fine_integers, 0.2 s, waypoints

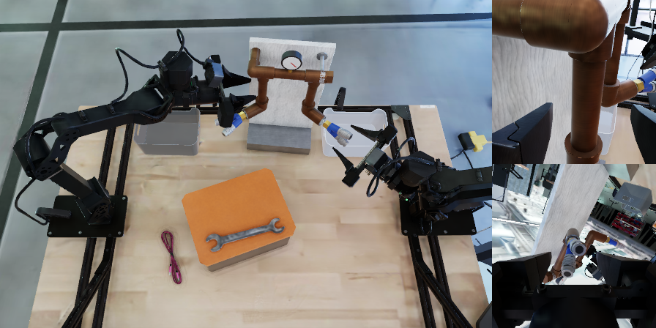R 132 -209 230, 69 72 -1, -66 63 -41, 69. L 224 34 319, 22 -96 -17, -97 -23 0, 48. Camera -316 40 1032, 43 0 -90, 0 -100 -1
13168,-20893,23028,-9170,12956,2994,6870,22431,3447,31947,15181,-12062,12723,4830

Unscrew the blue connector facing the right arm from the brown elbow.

13188,-20928,23080,-1274,16950,11523,6921,22432,3446,31945,15171,-12048,12720,4902
